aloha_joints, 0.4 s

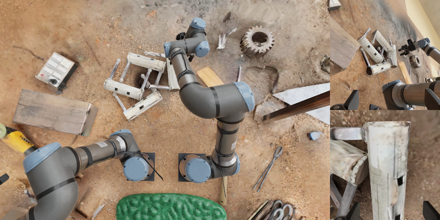R joints -78 -127 -83 -74 111 1, 628 -55 99, -29 30 -91, 8 -94 -34, 87. L joints 30 -116 -51 -164 72 106, -14 602 478, 69 -56 -47, 4 -61 79, 88. Camera 80 3 1257, 21 1 -98, 2 -100 -1
[0.530, -2.028, -0.885, -2.855, 1.256, 1.852, 1.00, -1.358, -2.213, -1.444, -1.295, 1.938, 0.023, 0.99]

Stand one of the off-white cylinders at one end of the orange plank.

[0.530, -2.028, -0.885, -2.855, 1.256, 1.852, 1.00, -1.341, -2.227, -1.494, -1.226, 1.941, 0.040, 0.99]
